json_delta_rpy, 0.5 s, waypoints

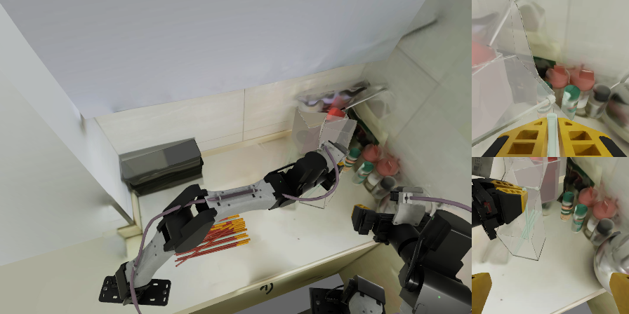R 175 -325 280, 84 0 -54, -1 -100 -1, 94. L 355 -267 215, 61 -76 -22, -77 -64 4, 6. Camera -98 12 875, 56 3 -83, 6 -100 0

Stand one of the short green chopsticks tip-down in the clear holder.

{"right": {"position": {"x": 0.0, "y": 0.1, "z": -0.1}}, "left": {"position": {"x": -8.8, "y": 12.5, "z": -13.8}, "rotation": {"roll": -0.5, "pitch": -0.5, "yaw": 0.2}, "grip": 0.00}}
